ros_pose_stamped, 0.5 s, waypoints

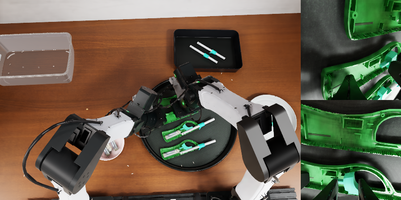R 317 -89 37, 9 17 -98, 34 -93 -13, 23. L 290 -30 19, 18 -58 -80, 25 -76 60, 0. Camera 21 28 897, 37 -1 -93, -4 -100 0
right_pose: {position: {x: 0.3172, y: -0.0893, z: 0.0370}, orientation: {x: -0.981, y: -0.166, z: -0.058, w: 0.079}}
right_gripper: {position: 0.0232}
left_pose: {position: {x: 0.2898, y: -0.0298, z: 0.0192}, orientation: {x: 0.936, y: 0.149, z: 0.044, w: 0.316}}
left_gripper: {position: 0.0000}

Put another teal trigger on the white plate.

right_pose: {position: {x: 0.3211, y: -0.0873, z: 0.0307}, orientation: {x: -0.982, y: -0.164, z: -0.050, w: 0.074}}
right_gripper: {position: 0.0238}
left_pose: {position: {x: 0.2893, y: -0.0269, z: 0.0156}, orientation: {x: 0.938, y: 0.149, z: 0.048, w: 0.308}}
